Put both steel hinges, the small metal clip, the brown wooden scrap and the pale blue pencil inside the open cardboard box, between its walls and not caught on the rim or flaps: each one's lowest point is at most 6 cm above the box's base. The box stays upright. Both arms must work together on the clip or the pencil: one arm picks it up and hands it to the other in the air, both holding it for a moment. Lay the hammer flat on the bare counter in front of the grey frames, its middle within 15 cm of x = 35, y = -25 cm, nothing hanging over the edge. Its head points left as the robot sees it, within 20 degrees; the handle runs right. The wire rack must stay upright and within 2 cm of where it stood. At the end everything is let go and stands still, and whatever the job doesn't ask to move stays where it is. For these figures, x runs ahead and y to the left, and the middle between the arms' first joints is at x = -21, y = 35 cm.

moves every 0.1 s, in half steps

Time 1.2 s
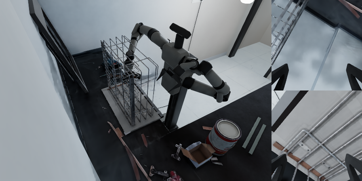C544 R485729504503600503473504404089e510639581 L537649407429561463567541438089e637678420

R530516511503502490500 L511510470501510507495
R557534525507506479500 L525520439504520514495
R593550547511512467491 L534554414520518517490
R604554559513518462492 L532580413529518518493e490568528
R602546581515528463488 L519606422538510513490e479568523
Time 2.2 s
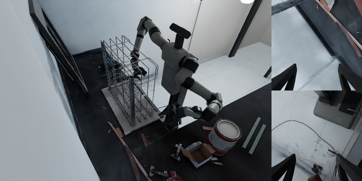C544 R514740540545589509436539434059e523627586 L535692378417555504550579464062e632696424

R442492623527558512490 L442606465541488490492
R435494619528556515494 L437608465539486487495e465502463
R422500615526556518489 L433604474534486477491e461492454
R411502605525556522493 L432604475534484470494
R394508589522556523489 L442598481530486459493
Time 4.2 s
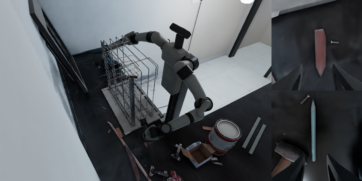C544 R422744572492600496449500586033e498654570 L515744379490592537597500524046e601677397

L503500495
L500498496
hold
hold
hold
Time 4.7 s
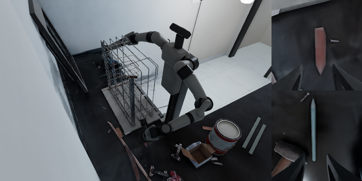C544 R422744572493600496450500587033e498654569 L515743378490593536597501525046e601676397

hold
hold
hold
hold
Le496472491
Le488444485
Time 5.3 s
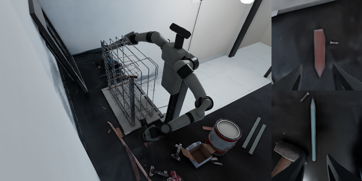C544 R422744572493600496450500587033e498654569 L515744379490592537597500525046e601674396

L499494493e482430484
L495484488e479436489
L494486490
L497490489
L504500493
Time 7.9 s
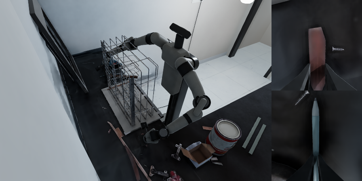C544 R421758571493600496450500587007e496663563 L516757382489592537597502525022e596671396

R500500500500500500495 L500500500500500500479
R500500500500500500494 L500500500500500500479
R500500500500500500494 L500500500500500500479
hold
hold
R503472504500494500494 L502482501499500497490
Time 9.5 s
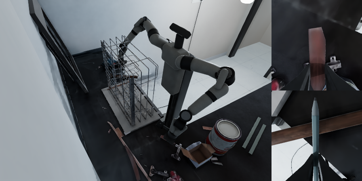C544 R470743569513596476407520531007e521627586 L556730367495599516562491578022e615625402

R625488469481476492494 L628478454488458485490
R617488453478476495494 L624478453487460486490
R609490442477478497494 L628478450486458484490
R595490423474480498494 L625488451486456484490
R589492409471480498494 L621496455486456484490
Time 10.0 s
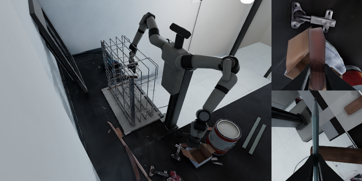C544 R500741553525588459405530506007e528620586 L586726356504600505528494596022e619615409

R574492394469478499494 L605506463490462485490
R568494389469480499494 L594510468491464486490
R558496381467480503494 L575512478493470487490
R561496372465478502494 L563512483495476488490
R556490371465480502494 L532510494498488495490
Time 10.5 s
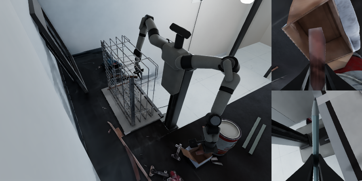C544 R515739524533574441405527481007e526626586 L606727348512599499502500600022e619615409

R554486368462480503494 L517508502
R553482370461482505494 L502506505
R554480368461482505494 L502506505
R552474371461484505494 L502506505
R549470377461486505494 L502506505
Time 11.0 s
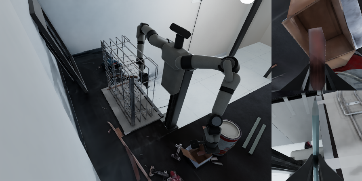C544 R528735492540554426409513461007e517641585 L607727348513599500501500600022e619616409

R543470394466488505494 L501506503
R536470406469490504494 L501504503
R528474426476494503494
R523480440480496503494
R511488465489496503494
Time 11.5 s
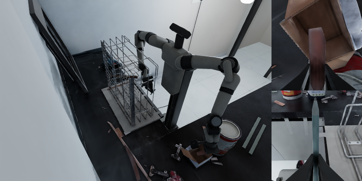C544 R536728473543538418411501454007e511655581 L607728348513599500501500600022e619616409

R503496486e490506488
hold
R494502499
R495500497
R494500499
R496500500
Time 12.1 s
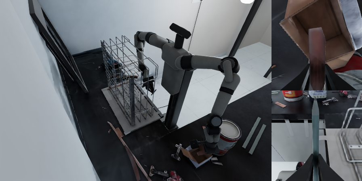C544 R536728472544538418412501453007e510656580 L607728348513599500501500600022e618616408

hold
hold
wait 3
L493524505
L486550509
L477568513
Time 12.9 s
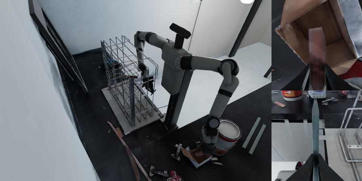C544 R536728472544538418412500453007e510656580 L605734349513599500501500600022e618619407

L477566508
L478552502
L478542500
L480532496
L484528496
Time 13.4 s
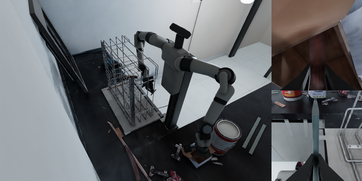C544 R536728472544538418412500453007e510656580 L601746351513599501501499600022e616628402

L490516497500502500515
L493504496499502502515
L497498494497502501513
L497496494
L496498495
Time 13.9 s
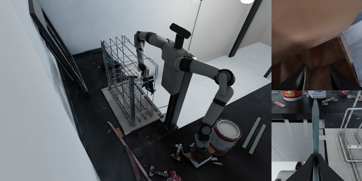C544 R536728472544538418412500453007e510656580 L601747351513599501501499600035e616629402

L496498495
L495498497
L496498498
L497498496
L495464497
L494432499
L487412520504500509500
L486412544509500516500
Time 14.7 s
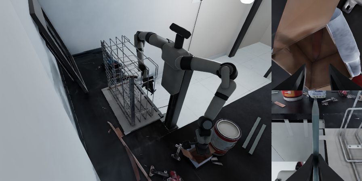C544 R536728472544538418412500453007e510656580 L598735353509600502503498600035e618621406

L472428587515500531500
L462436607517500541500
L457446615517500545500
L450452612516502547500
L443466617516504547500
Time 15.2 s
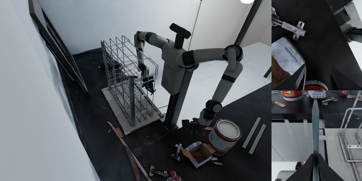C544 R536728472544538418412500453007e510656580 L587723381474595517509485598035e625606422

L438474617516506547500
L433484614517512545500
L432488611515516544500
L427494613514522541500
L424498614513526539500
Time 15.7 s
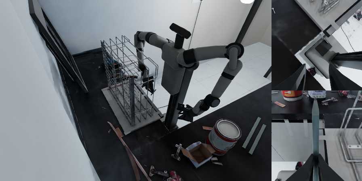C544 R536728472544538418412500453007e510656580 L571720410445576535530478593035e628606426

L420498614513532536505
L424498618515536533505
L424496618513540532500
L426496624512544529500
L430492619508544527500
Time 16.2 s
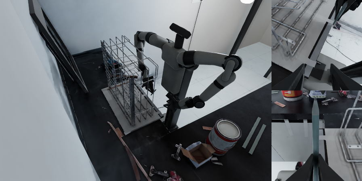C544 R536728472544538418412500453007e510656580 L555719436443558558561483577039e626616416

L433490614504546527500
L442488596501542523500
L453488588500536521500
L465490570499528515500
L471490559498524512500
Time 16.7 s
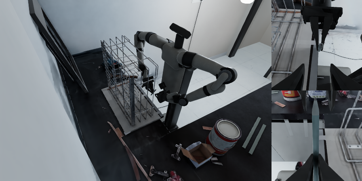C544 R536728472544538418412500453007e510656580 L541716460457548577587498550039e619628405

L483496532499514506500
L493498512
hold
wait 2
L496510516
L490518531
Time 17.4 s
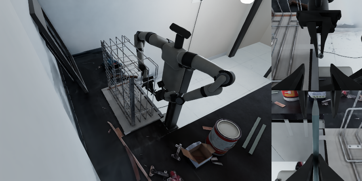C544 R536728472544538418412500453007e510656580 L539717464459548578589501546039e617632403

L488516539
L490512536
L493512530
L492510528
L497506519502500501461
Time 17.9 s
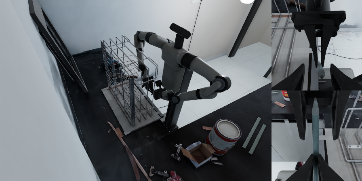C544 R536728472544538418412500453007e510656580 L536720470459548578589501546032e613638401

L502500510502500501461e489500499
L502500505503500499476e492496503
L496496500499500502493
L497496501501500503493
L497496501502500501493
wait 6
R502500501500500500526
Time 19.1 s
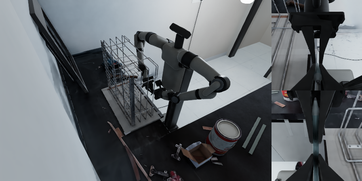C544 R536728472544538418412500453009e510656580 L536720471459547578588500547007e612638401

R502502501500500500526
R500502500500500500520
L503504499
L503504499
L503504499
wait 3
R484500530 L515490472
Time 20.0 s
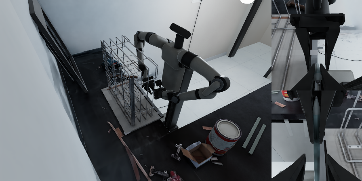C544 R536728472544536418412500453031e511655580 L536720471459546579589500546007e613637401

R468500560501502498500 L530478443
R455516580515518490500 L536494406486494488494
R450524578523534483500 L535514387475490478494
R456522570524542476500 L532522370468486472494
R456524570526548476500 L532524361462482469494
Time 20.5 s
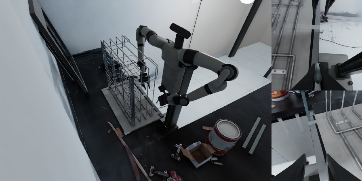C544 R524731488529543414404517476031e516644585 L545721447463564568585494552007e621624408

R460526572528550476500 L536516359463480467494
R464524573527550474500 L538508359467480469494
R466520573525550475505 L542500360468478470494
R464520576526550477505 L547494364469478468494
R470520579526550477505 L549486368471476469494
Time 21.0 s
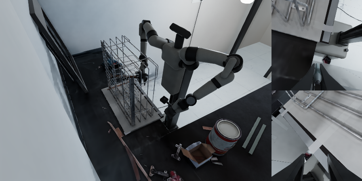C544 R514737506501559419411537525035e522633587 L555723413475588540572489568007e627616416

R469518581526552477500 L550480370472474472493
R472516583525552479500 L556474371472472472494
R473514585524552481500 L558470372472472472494
R474510588524552481500 L563470375475470471494
R476508589524552481500 L566472379475470471494
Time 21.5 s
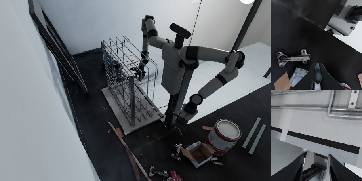C544 R506741527480576438441541570037e528624586 L569717381493599514550492586007e628613418

R477504592525554484500 L570484385476468472494
R477502592525554484500e534472500 L569494394478468473494
R477498587522552484500e536474501 L567514416484472474494
R468494587519548490500 L559526431488474476494
R473492576517542493500 L548528448492480480494
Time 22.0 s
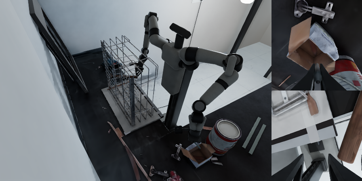C544 R502742548470589466485531594037e534618586 L586717357514599498524498597007e625615413

R480492576517538493500 L538526459493484483494
R487492559513532493500 L520516479496492491494
R487492550510526494500 L508508493
R494494529506512497500
R494496515
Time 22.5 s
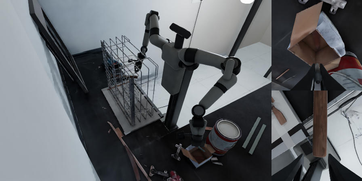C544 R499741559469593480507523597037e536615585 L589720353520598497519499598007e622618410

R497496505
R495496504
R496496503
R496498503
R498498504
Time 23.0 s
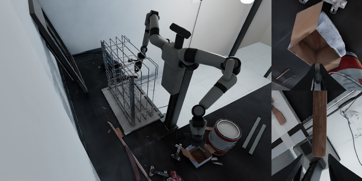C544 R499741560469593480507523597037e536615585 L590720353520598497519500598007e622618410

hold
hold
hold
hold
R496530498500502500508 L512526495
R493560496499504502508 L523554490
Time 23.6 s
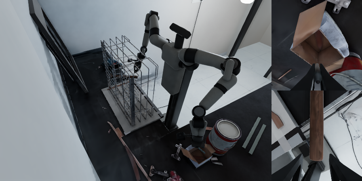C544 R498741561467593482507522597040e536615585 L590721352519598495520501598007e622618410

R498570487498502499506 L534572495
R507560483 L530576502
R501542489 L522562500
R501532494 L520552501
R503524495 L514540503
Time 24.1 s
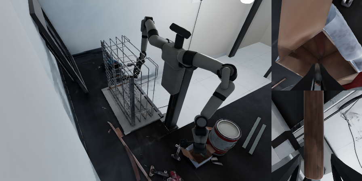C544 R496754559467592481507522597045e526627587 L597737350520598495520501598007e618625405

R502520496 L512534502
R504512497 L505520503503498499515
R504506497 L503508504503498499515
R505504498 L498502504502498501513
R505504498
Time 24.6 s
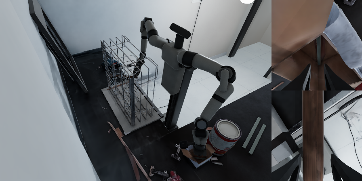C544 R496755559467593481507522597045e525629587 L598740350520598496520500598021e617627404

R505504498
R505504498
R505504498
R504502497498500499460
R503502499498500499460
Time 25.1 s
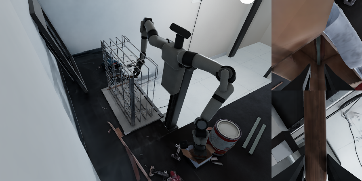C544 R496756559467593481508522597031e525629587 L598740350520598496519500598021e617626404

R500500500498500499469
R500500500500500500470
R502500501500500500470
L497468501
L495436502
L468428479496504498500
L451436456492506494500
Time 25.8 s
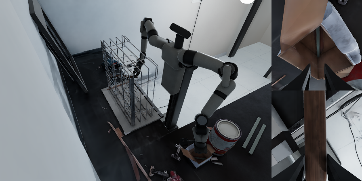C544 R496756559467593481508523597031e526628587 L595731349521598496520500598021e618624405

R492476498497498496490 L412466444492510494508
R486452497497496494490 L390492438492512494508
R473418495496496491490 L381512442492512494509
R455396490494492495490 L385524453492510494505
R418396488495482504490 L384538464492506494508
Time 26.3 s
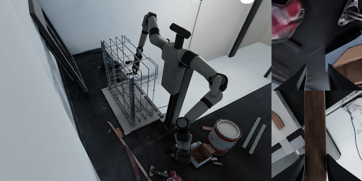C544 R493742559478595477505524597031e532618586 L569729333526595485528507596033e605636398

R401414491498474508490 L381544469490504493506
R393430484499470511490 L382550483489504494506
R391440483501468512490 L384550493488502496500
R390458476498460512490 L399540499488500496500
R384472471494454515490 L409532502488500496500
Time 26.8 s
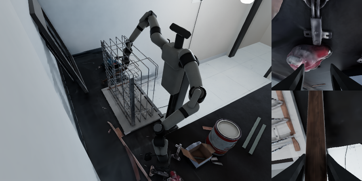C544 R471728557480594472478524595031e531617586 L545738327531592475530516594039e584654395

R385480464494452515490 L425524506490500497500
R392484461493450514490 L435514507492500498500e446538517
R397478450491450513490 L462502503e473522508
R403472444492452511490 L487502502
R407468433492454511490 L506506501
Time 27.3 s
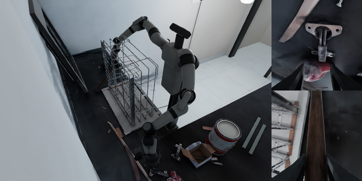C544 R441722548485590458435523572031e516629584 L532742328531590470531521593039e573661398

R412470422491454509490 L510502498
R419480414490452506490 L506502501
R419488410487450507490 L504502500
R425496402488450505490 L505500498
R432496394486452504490
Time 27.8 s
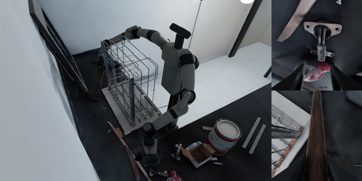C544 R420720531500586450410522538031e502645574 L532742329532590470530520593039e573661398

R449500378483456502490
R459498372480460503490e451564413
R480498379479470505490e468550436
R500502389479478505490
R516502427488474505490
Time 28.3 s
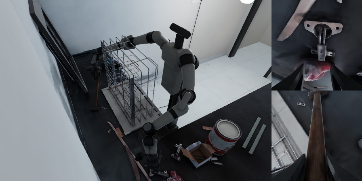C544 R414722505513579440403522509031e493658559 L533742328532590470530520593039e573661398

R515492454495468509490
R519490469499466511490
R516488474500468513490
R509484478501472512490
R507482479503476508490
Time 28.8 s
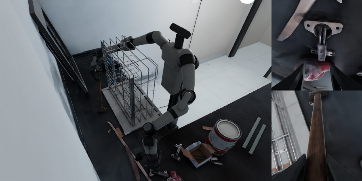C544 R418721500521580444402514484030e492660557 L533742328532590470530520593039e573661398

R497476485504482505490
R489472494506486505490
R491480495504492505490
R494484495
R496488495
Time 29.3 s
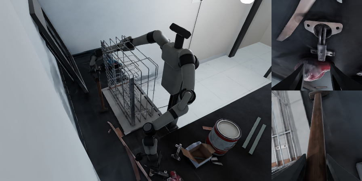C544 R418719499524583449404514477030e491659554 L533742328532590470530520593039e573661398

R496488495
R496488495
R496490495
R496490495
R496492498
R498496499
hold
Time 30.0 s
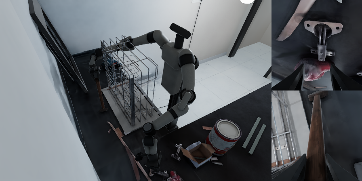C544 R417718498523583449404513477029e491658554 L533742328532590470530520593039e573661398

hold
hold
Le484478505
Le461460513
L491490495e447454524
L473484499497504505500e438456533
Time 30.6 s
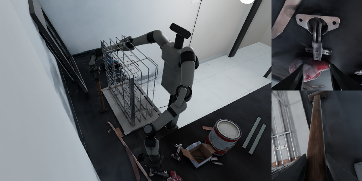C544 R417718498523583449404513477029e491658554 L536744330534590473529517594039e567656401

L477484492495504504500e431466541
L487480482491502504500
L485468476488502505500
L491470479491500504500
L501484485
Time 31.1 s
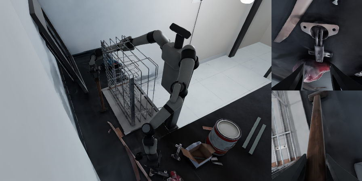C544 R417718498523583449404513477029e491658554 L533743329532590471530520593039e561653404

L507494490
L506500497
L505498496
L504498497
hold
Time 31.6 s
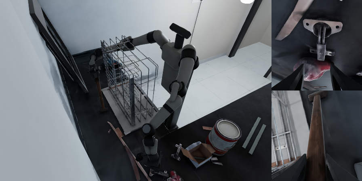C544 R417718498523583449404513477029e491658554 L533742328532590470530520593039e560652405

hold
hold
hold
Le525506484
Le548518469
L511506501e559530465
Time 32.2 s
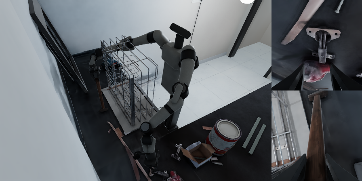C544 R417718498523583449404513477029e491658554 L530742329530590469532521593039e564654402

L528508494e563544470
L523502494e553540476
L513492493
L507484488496496503500
L497480489
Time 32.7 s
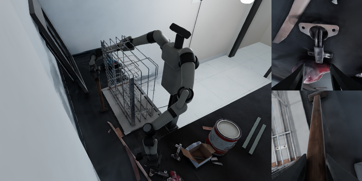C544 R417718498523583449404513477029e491658554 L533744329533590471531519593039e570659399

L497486492
L500494496
L499498497
L499496497
L498496499
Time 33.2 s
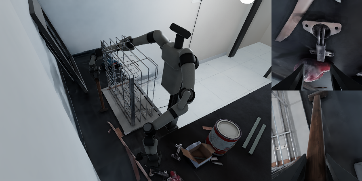C544 R417718498523583449404513477029e491658554 L533742329532590470531520593039e572660398

hold
hold
hold
hold
R511496510503502499490 L502522496500496500500
R522494523503506499490 L505546494500492500500
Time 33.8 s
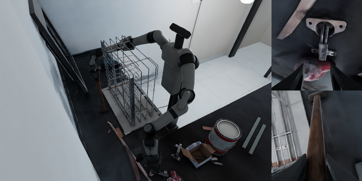C544 R419717499523583449404513477029e491658555 L535743327533590470527521594039e571661399

R516488538506508501490 L507558499
R502486551511510501490 L497558510
R487484550510508503490 L496538503
R481482544509504505477 L499526497
R479478541511504506500 L497520496
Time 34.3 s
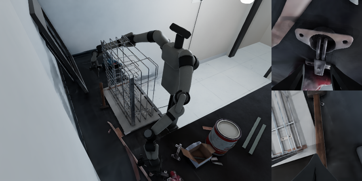C544 R418714508519587454402513483000e493653561 L536753326534590472525520595039e567667401

R482478543511506506500e503470504 L496520500
R500500500500500500500 L500500500500500500500
R500500500500500500500 L500500500
R502502496 L496500500
L496500498
